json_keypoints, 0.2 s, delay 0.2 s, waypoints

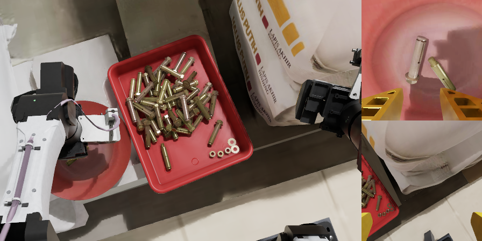R 213 -307 324, 46 -26 -85, -51 -86 -1, 94. L 354 148 56, 4 4 -100, -99 14 -3, 34. Camera 105 -10 954, 24 -7 -97, -30 -96 0
{"right": {"points": [158.4, -275.0, 425.9, 242.4, -257.5, 324.5, 184.5, -355.7, 323.6]}, "left": {"points": [349.2, 142.5, 176.3, 327.1, 151.5, 55.6, 380.8, 144.0, 57.4]}}

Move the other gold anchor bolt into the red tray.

{"right": {"points": [158.5, -275.2, 425.9, 242.6, -257.2, 324.7, 185.2, -355.7, 323.6]}, "left": {"points": [328.2, 162.7, 167.8, 311.4, 148.6, 46.7, 360.2, 172.4, 49.4]}}
